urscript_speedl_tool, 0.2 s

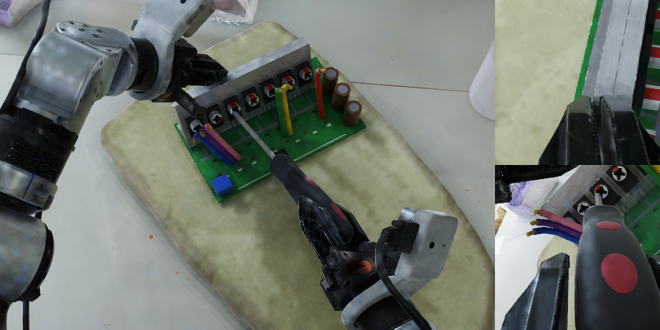R 66 536 192, -41 21 89, 70 69 16, 26. L -33 565 359, 63 68 37, 65 -20 -73, 0. Camera 682, 0 92 40, 100 0 0

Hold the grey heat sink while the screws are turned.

speedl(in_tool([0.002, 0.002, 0.002, -0.12, 0.03, 0.00]), a=5) # right
rq_move(207) # right
speedl(in_tool([0.000, 0.000, 0.000, 0.00, 0.00, 0.00]), a=5) # left
rq_move(255) # left
